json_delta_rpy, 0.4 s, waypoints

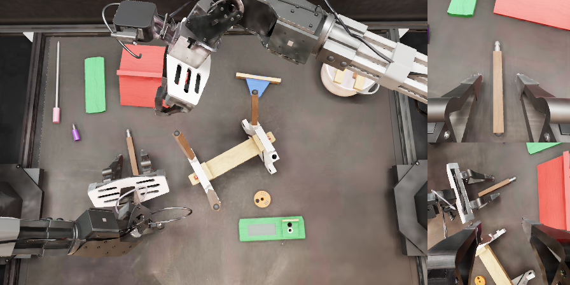R 185 89 209, -24 54 -81, 94 -8 -34, 49. L 115 186 22, 69 16 -71, 21 -98 -1, 41. Camera 4 -1 705, 20 1 -98, -1 -100 -1

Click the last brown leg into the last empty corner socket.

{"right": {"position": {"x": 0.1, "y": 0.0, "z": 0.2}, "grip": 0.86}, "left": {"position": {"x": 7.3, "y": 2.7, "z": -6.2}, "rotation": {"roll": -0.2, "pitch": -0.1, "yaw": 0.8}, "grip": 0.72}}
